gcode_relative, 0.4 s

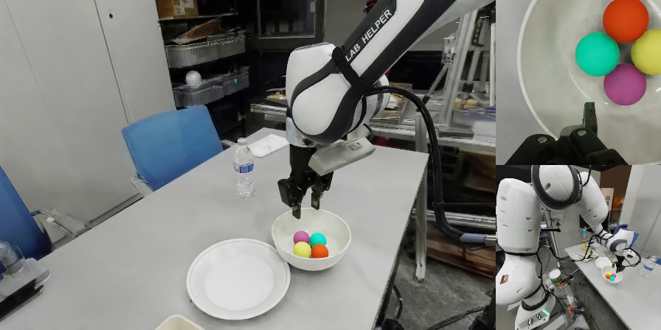R 576 -108 122, 0 1 -100, 41 91 1, 54. Camera 361 412 519, 51 -73 -45, -84 -55 -7

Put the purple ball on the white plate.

G91 G1 X0.7 Y0.3 Z-35.4 A0.1 B-0.1 C0.0 S53.9
